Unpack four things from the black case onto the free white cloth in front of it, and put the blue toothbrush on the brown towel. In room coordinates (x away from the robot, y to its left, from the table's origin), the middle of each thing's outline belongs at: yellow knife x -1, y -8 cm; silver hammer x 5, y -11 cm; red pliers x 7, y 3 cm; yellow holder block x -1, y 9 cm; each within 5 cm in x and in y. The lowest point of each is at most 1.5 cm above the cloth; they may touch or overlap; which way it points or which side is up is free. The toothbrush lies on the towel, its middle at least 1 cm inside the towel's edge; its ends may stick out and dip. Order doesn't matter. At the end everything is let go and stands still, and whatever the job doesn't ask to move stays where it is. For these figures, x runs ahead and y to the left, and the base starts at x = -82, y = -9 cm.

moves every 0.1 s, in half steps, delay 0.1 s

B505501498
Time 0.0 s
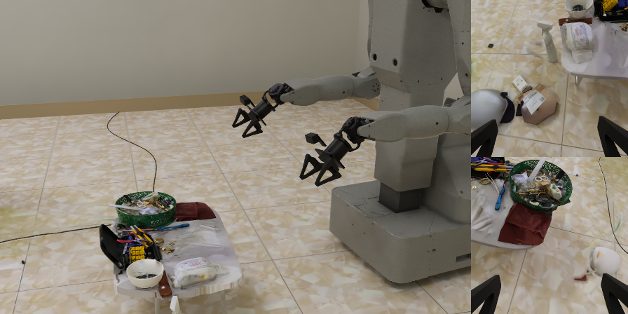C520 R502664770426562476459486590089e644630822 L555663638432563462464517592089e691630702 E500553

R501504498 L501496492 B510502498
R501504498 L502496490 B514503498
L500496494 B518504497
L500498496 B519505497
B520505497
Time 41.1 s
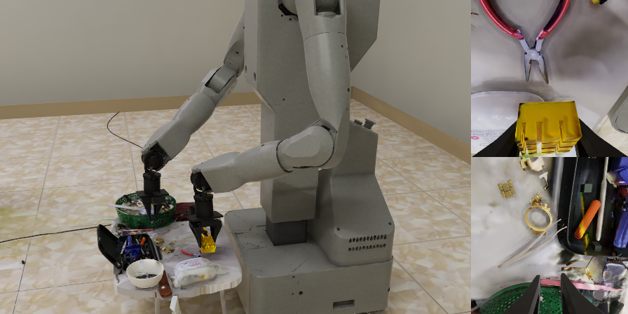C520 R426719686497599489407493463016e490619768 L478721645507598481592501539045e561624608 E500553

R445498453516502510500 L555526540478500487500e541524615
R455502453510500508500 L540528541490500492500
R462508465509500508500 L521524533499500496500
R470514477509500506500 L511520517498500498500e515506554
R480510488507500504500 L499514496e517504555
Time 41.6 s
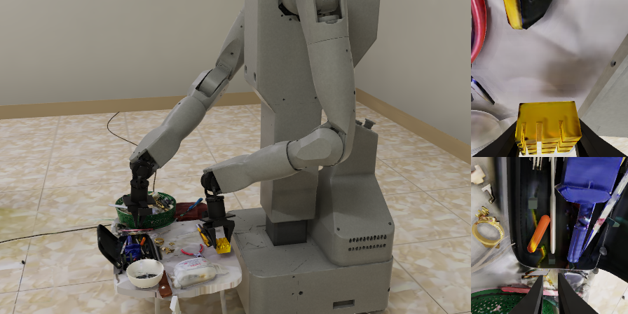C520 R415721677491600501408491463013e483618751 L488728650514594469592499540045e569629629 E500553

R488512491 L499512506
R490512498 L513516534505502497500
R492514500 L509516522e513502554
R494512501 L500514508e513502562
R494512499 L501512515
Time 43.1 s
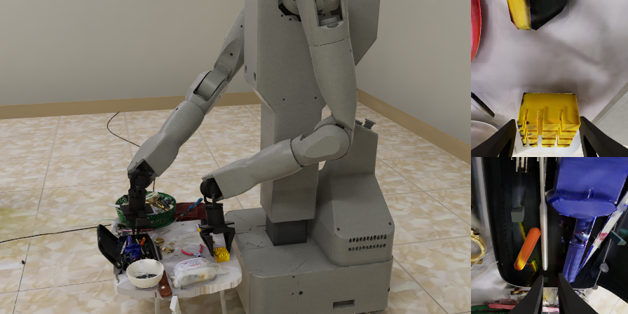C520 R414727676489599503408491462013e482617742 L487732650514594468592500540056e573629646 E500553

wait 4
R504508499500498500500 L500476500
R507518497500494500500 L500452500
R507522497 L498430489505500505514e544492493
R507520495 L505428477510502508514e558488496
R504512493 L515448477509500504508
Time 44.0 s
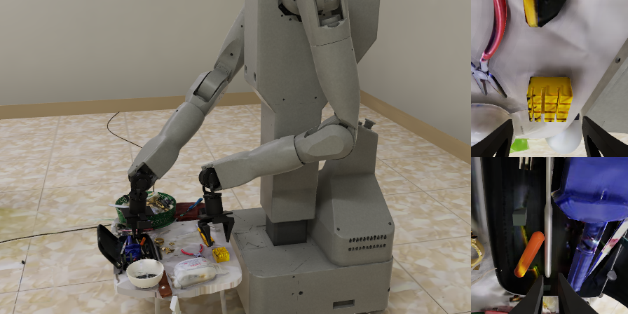C520 R414730676489599502409491460013e483617741 L486722652512595472592500539065e577628645 E500553

R501512494 L520460482517502506500
R498510498 L514466481523504509500
R500510498 L510462473520502510500e550486488
R501504496 L512480474509502506500e531490497
R501502496 L511486488509500504500
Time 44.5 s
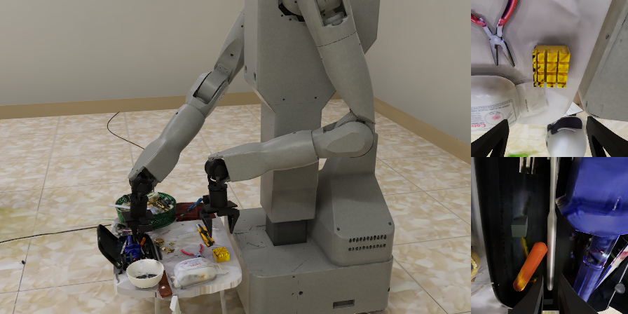C520 R414734676489599503409491460013e483617737 L488713645506599486592500538069e588626642 E500553

R499502496 L509486496511502504500
L504482491511502504500
L503484484509500504500
R500500498 L506486483507500504500
R500502498 L505486485507500506500
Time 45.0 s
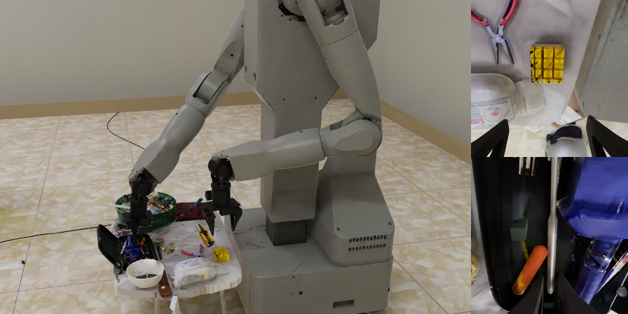C520 R414734676489599503409491460013e483617736 L489710645502600496593499537069e592624641 E500553

L507488487507502504500
L506490489
L504494491
L501496496
R500500498500502500495
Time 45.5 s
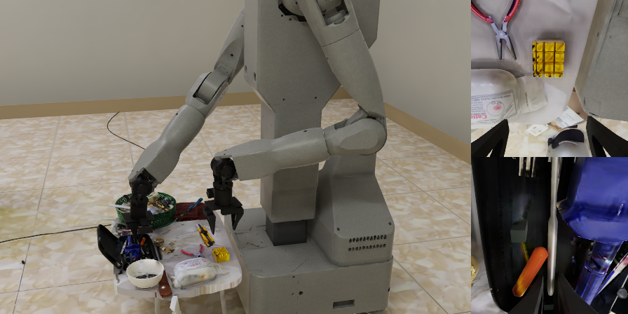C520 R415734676489599503409491460013e483617736 L490708644500600500593500537069e594624640 E500553

R500502498500500500495
R500500498500500500493
R500500500500500500495
hold
hold
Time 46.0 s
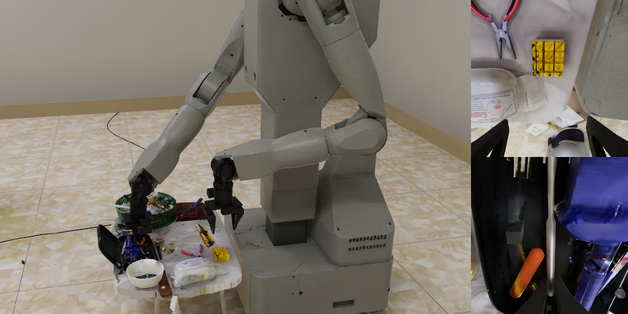C520 R414734675489599502409491460006e483617736 L490708643500600500593500536069e594623639 E500553

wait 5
R503492503
R505484503
R507472506494504499496
R508468512491508496514
R511460517493506496496
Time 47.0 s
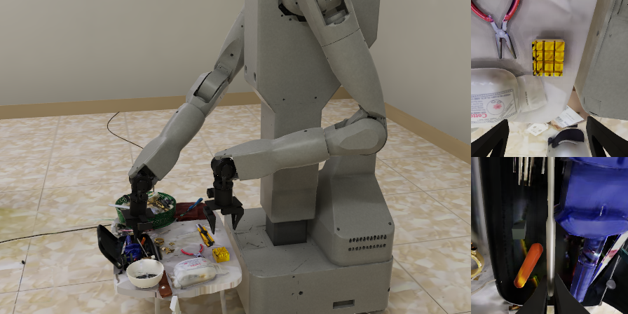C520 R415730674490599500408490461006e483617740 L490708643500600500593500536069e594623639 E500553

R506452520498502500494
R503468513500500500495
R500490510
R500502508
R500500500
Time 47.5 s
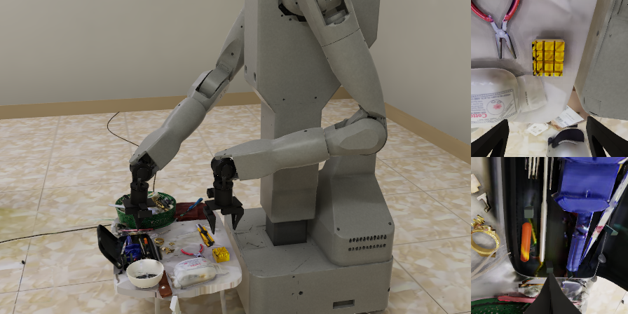C520 R416722675491600497408490463000e484618750 L490708643500600500593500536069e594623639 E500553

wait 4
R505508495504504499514
R510514492509506498512
R512512484509506498511
R508506481506504499500
R499504487
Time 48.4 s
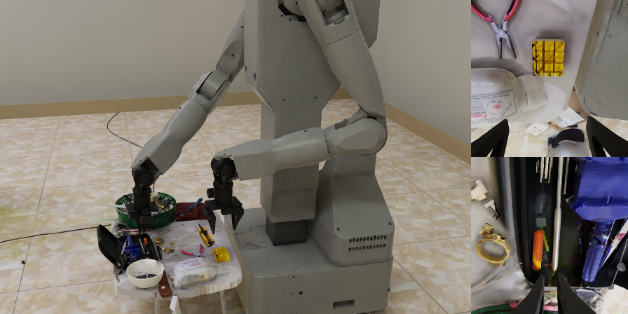C520 R419726674493600503406494467011e484618745 L490708643500600500593500536069e594623639 E500553

R493508496
R496512501
R498512502
R499506496
R499500494
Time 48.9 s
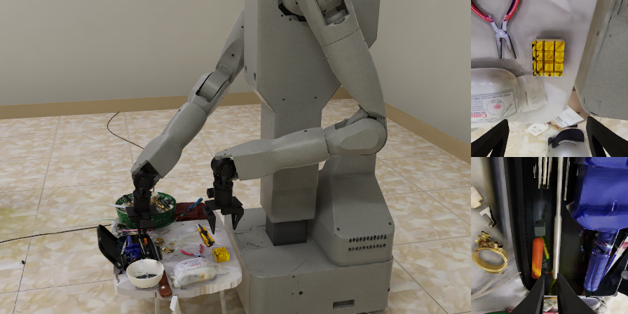C520 R419728675493600504406495467011e484618742 L490708643500600500593500536069e594623639 E500553

R497498493
R497498497
R497498497
R497498497
hold
R494508490
R491514484
R496512483
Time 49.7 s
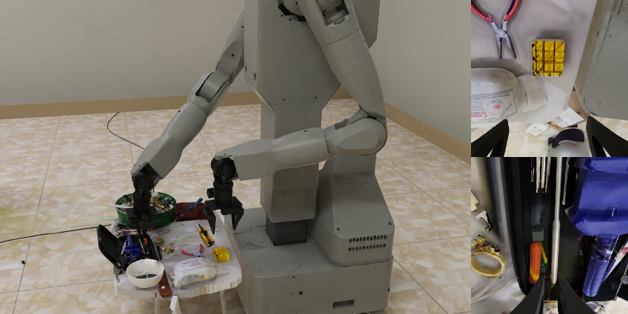C520 R419730674493600504406494467011e484618740 L490708643500600500593500536069e594623639 E500553

R499510485
R499512496
R498512498
R498510502
R500510500
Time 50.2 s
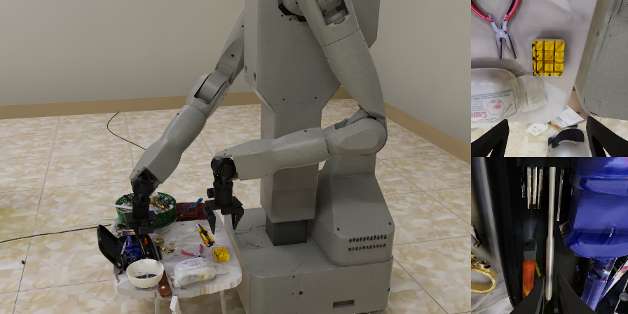C520 R418733672492600504406494466011e484617734 L490708643500600500593500536069e594623639 E500553

R500508498
R500508498
R500506498
R498506498
R498504498
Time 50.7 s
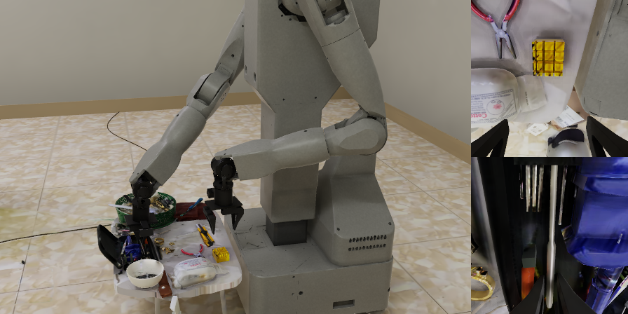C520 R418735672493600505406495466012e484617732 L490708643500600500593500536069e594623639 E500553

R498504498
hold
R504502501
R503502503
R503502503
hold
R502502500500500500488
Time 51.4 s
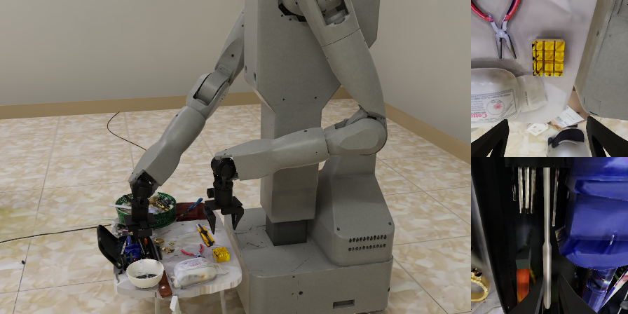C520 R417735671492600504406494466012e484616731 L490708643500600500593500536069e594623639 E500553

R500500500500502500488
hold
hold
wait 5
R503498503
R505494503
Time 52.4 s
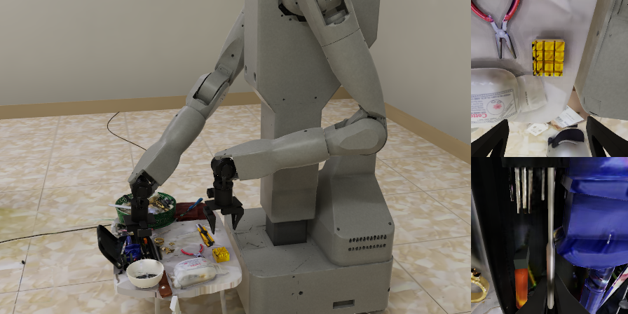C520 R417734671492600504406494467006e484616731 L490708643500600500593500536069e594623639 E500553

R511494506
R510492508
R510492510498500498496
R510490508497502497496
R509496508
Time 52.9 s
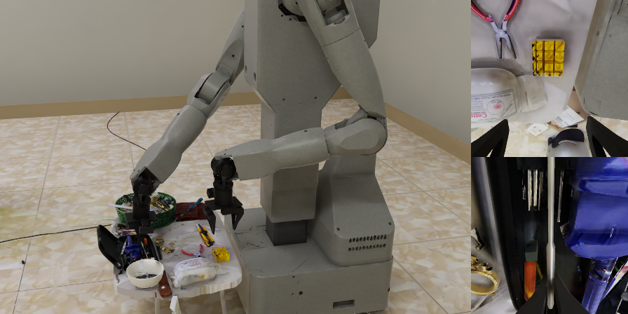C520 R419732672493600503406494468006e485617735 L490708643500600500593500536069e594623639 E500553

R505500507
R503502505
hold
R501502504
hold
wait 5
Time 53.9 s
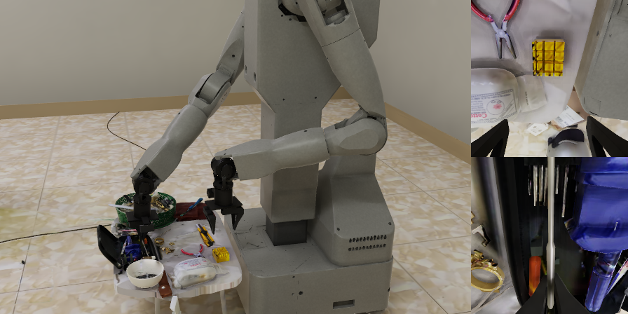C520 R419732672493600502405494468006e485618739 L490708643500600500593500536069e594623639 E500553

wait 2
R502478500
R504456501496502499496
R513450517
R525456538
R541480558502500498496
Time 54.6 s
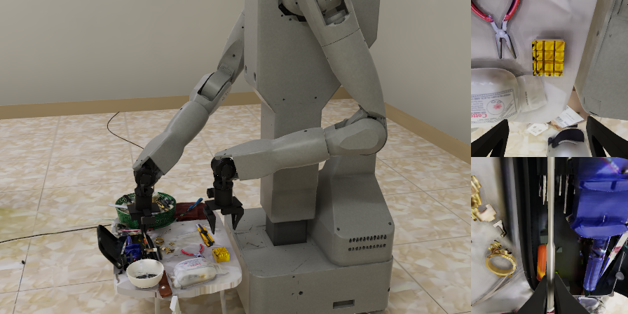C520 R422724673494600500405494469006e486619747 L490708643500600500593500536069e594623639 E500553

R549498566505498497496
R550506562
R534506542
R534502540502498500496
R539500545502496500496
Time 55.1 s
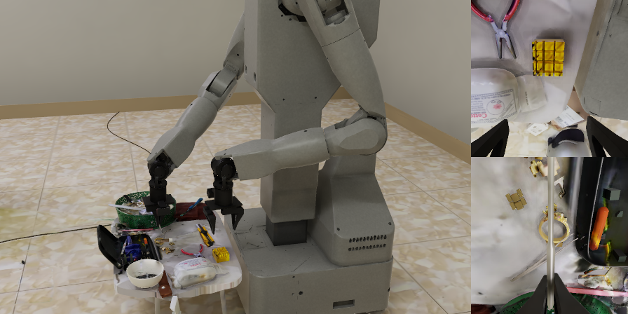C520 R433724686497600503405498469006e492621764 L490708643500600500593500536069e594623639 E500553

R547496547502496500496
R528502543
R535508548504500499496
R541504546502498498496e536502542
R544500544e538502543
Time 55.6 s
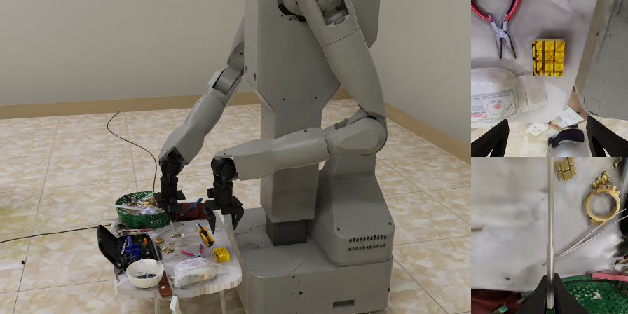C520 R442724696497600504406498467006e497620774 L490708643500600500593500536069e594623639 E500553

R544516542502498498496
R531522535
R513514515
R505514505
R500518502
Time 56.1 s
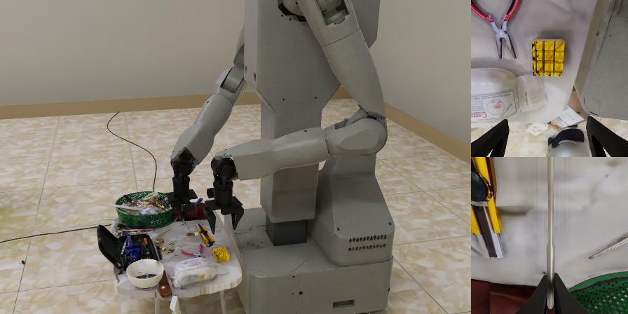C520 R451727704498600506406501466006e504621781 L490708643500600500593500536069e594623639 E500553

R500522500
R497522497
R498518491e511510478
R499508487e510508480
R503508486
